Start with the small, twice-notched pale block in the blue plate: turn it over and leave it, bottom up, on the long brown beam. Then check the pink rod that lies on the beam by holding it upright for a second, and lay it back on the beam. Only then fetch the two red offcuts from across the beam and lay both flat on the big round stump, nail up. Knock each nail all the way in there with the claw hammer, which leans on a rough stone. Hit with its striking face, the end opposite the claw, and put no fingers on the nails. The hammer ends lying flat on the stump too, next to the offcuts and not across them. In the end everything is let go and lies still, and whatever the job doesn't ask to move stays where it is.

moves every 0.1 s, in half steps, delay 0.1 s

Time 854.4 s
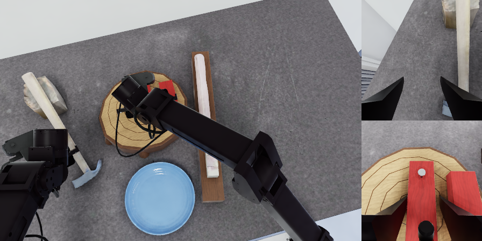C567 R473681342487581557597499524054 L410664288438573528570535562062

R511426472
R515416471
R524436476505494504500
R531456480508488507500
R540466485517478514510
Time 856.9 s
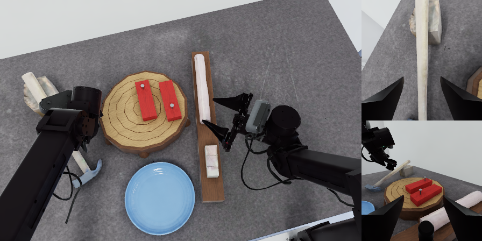C567 R517659323411510544544502590069 L420667314438573529570535562062

R499496498
hold
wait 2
L484520510500500500492
L469540520499500502492
L454558526499502502491
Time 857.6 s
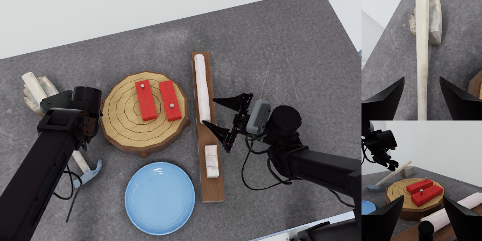C567 R517659323410509543543501590069 L419669315437573528569535563057

L453562525500502500495
L465548525
L475536520
L490520512501504498460
L500510506501504498460
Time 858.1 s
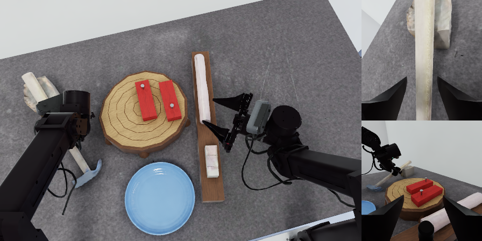C567 R517659323410509543543501590069 L410680319436572527568537563045

L503504503501504498463
L501502502500502500477
L501502502500502500477
L501502502500502500477
L501476502501502498490
L502450501504502495490
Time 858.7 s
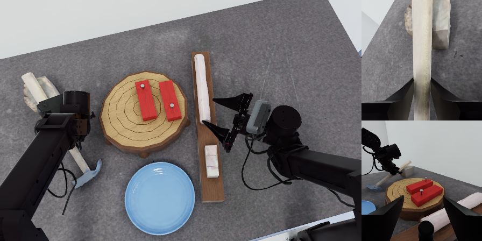C567 R517659323410509543543501590069 L410681319437572528569536563024

L509406513514498488490
L511362526527494485490
L516336555548488479490
L524340566556484473490
L531362570556484467490
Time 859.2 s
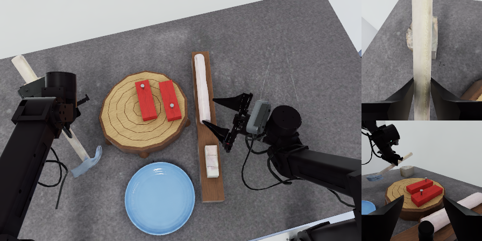C567 R517659323410509543543501590069 L414661325448577538573516567024

L531376568554486468490
L529408561544488474490
L525424554538490478490
L520440544538490478490
L517448541541490475490
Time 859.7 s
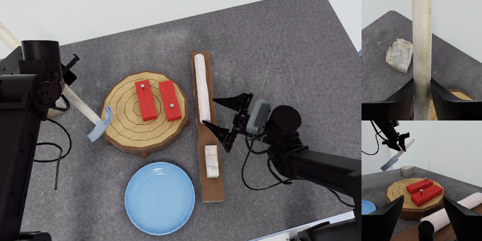C567 R517659323410509543543501590069 L421642338461573557566479572024

L519442548554488468490
L520428556566486464490
L522416565572484462490
L524414570575484460490
L527418569573484460490
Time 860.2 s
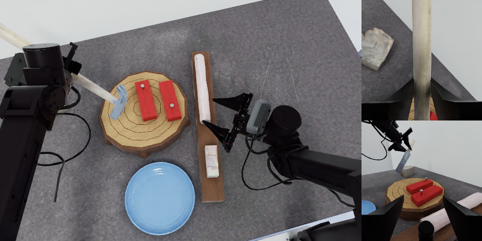C567 R517659323410509543543501590069 L426641348472561574550443565024

L528420567573486460490
L527418561567490464490
L523422553562490469490
L515430538549492477490
L508434528539494483490
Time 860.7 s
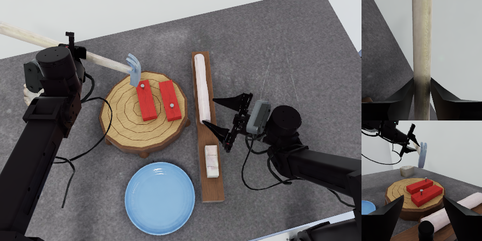C567 R517659323410509543543501590069 L432637359477537590525413543024

L504436516530496490490
L497438510525496495490
L496442507521498498490
L498442506519498500490
L498444506519498500490
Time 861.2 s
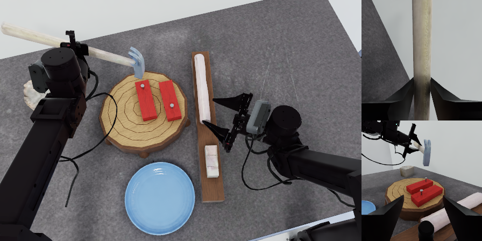C567 R517659323410509543543501590069 L434637361478532592520409537024

L498444506519498500490
L499448504517498499490
L499462502511500499490
L500476500
L501486498
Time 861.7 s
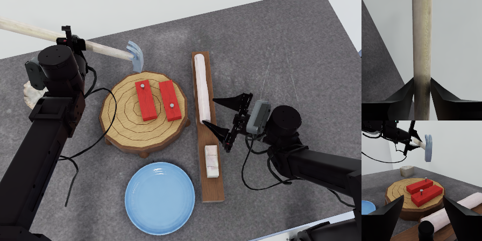C567 R517659323410509543543501590069 L433631362477526594519407531024

L501494498
hold
hold
hold
hold
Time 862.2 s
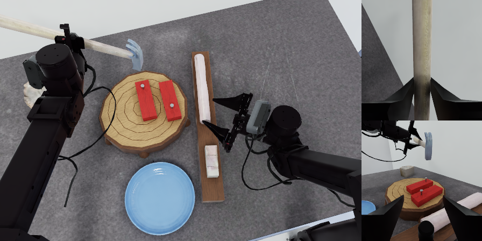C567 R517659323410509543543501590069 L433630362477525594519407530024

hold
hold
L497500497496498501490
L495496494493498502490
L495596496493498502490
L496694501
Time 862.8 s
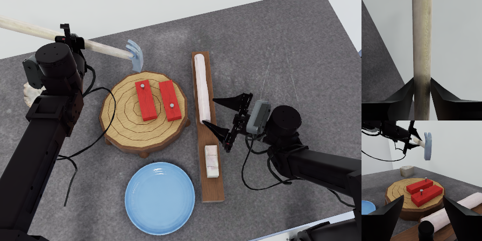C567 R517659323410509543543501590069 L433631361477527594519407531024

L497578503
L498404499493498502490
L499330502510500503490
L497374497518498503490
L498594499
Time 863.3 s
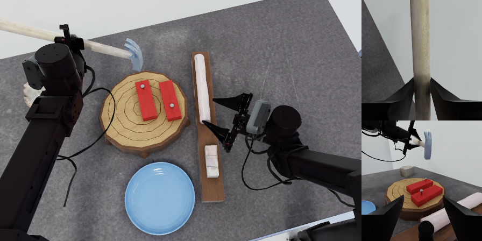C567 R517659323410509543543501590069 L433626361477524594519406528024

L500770506480500502490
L505632506480502502490
L502404501493502502490
L499308504515500505490
L499360498520498502490
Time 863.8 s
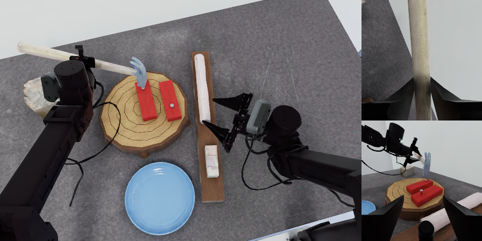C567 R517659323410509543543501590069 L433642362477533592519409538025

L499588502
L502774507480500502490
L503634503479500502490
L503396497491502501490
L499292502515500505490
